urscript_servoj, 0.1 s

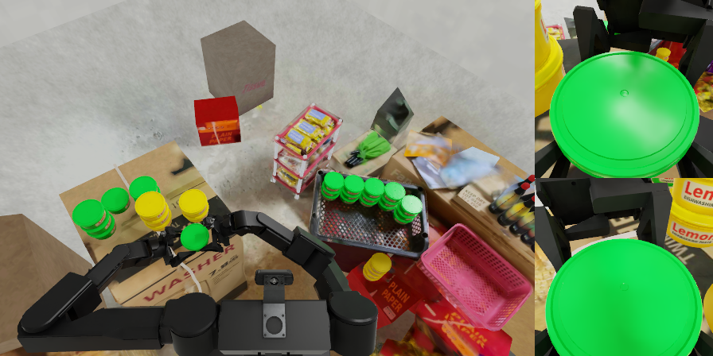R joints -45 -5 56 -87 -54 31 56, 318 243 19, -16 87 -46, 98 18 -2, 84. L joints 64 -91 -89 111 62 -39 4, 302 290 18, 39 -81 -43, -90 -44 2, 81. Camera -130 30 1124, 54 -2 -84, 0 -100 2
servoj([-0.7822, -0.0800, 0.9790, -1.5192, -0.9406, 0.5487, 0.9861]) # right
rq_move(41) # right
servoj([1.1126, -1.5945, -1.5499, 1.9394, 1.0870, -0.6739, 0.0670]) # left
rq_move(49) # left

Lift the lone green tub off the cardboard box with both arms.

servoj([-0.8550, -0.0829, 0.9857, -1.5615, -1.0075, 0.4823, 1.0068]) # right
rq_move(63) # right
servoj([1.1583, -1.6382, -1.4956, 1.9747, 1.1797, -0.7062, -0.0090]) # left
rq_move(75) # left
